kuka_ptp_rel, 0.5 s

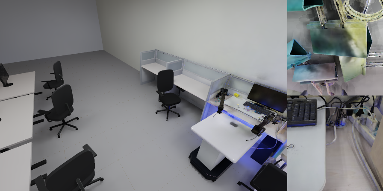R joints -1 16 20 -23 0 0, 239 -312 191, 94 -4 -34, -4 -100 0, 70. L joints 29 138 115 -51 -18 102, 428 626 26, 5 40 -91, -92 -33 -20, 29. Camera -2172 -513 1573, 46 71 -54, 84 -55 0

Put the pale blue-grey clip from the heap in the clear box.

R: GRIP(69.6)
L: PTP_REL {A1 0.01, A2 -0.34, A3 -0.51, A4 0.41, A5 -0.03, A6 -0.02}
L: GRIP(2.5)
